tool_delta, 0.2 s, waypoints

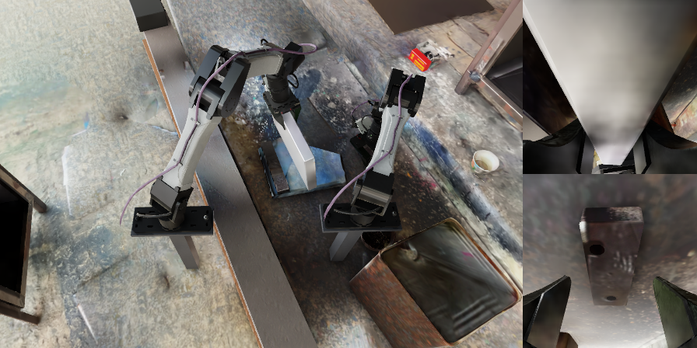R 465 1183 765, 2 100 -1, 86 -1 52, 87. L 108 913 717, 19 98 1, 91 -19 36, 33. Camera 1296, 2 86 50, 100 -3 0

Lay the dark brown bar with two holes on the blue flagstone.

R496500513501500500501 L491441523521494503467
